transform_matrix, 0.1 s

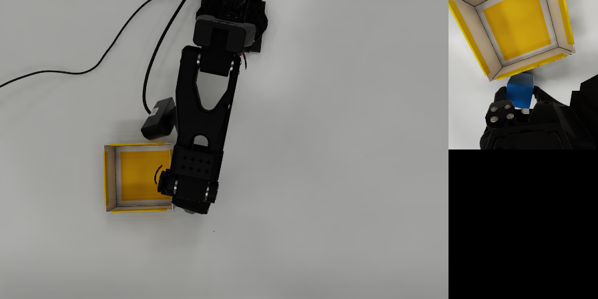R 243 -24 37, 6 0 -100, -97 23 -6, 36. Camera 192 4 627, -2 1 -100, -10 99 1
matrix: -0.226 -0.972 0.058 0.243 -0.974 0.227 0.000 -0.024 -0.013 -0.056 -0.998 0.037; gripper: 0.036

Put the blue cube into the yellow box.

matrix: -0.215 -0.971 0.106 0.246 -0.976 0.216 -0.003 -0.022 -0.020 -0.104 -0.994 0.084; gripper: 0.029
